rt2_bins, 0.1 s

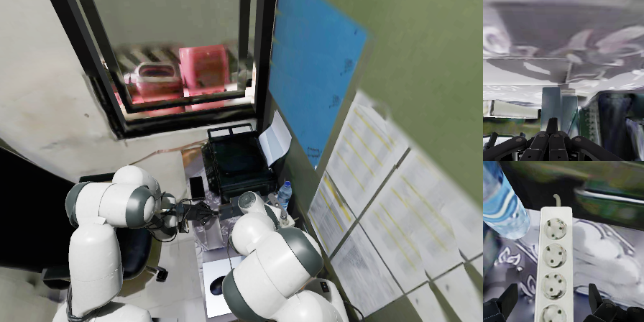R 448 -201 78, 19 -36 -92, -89 -47 0, 84. L 519 63 56, 25 -86 -44, 96 27 1, 0. Camera -115 -54 1175, 66 0 -75, 2 -100 2

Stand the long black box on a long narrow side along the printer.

0 128 128 128 128 128 128 15 128 128 128 128 128 128 255
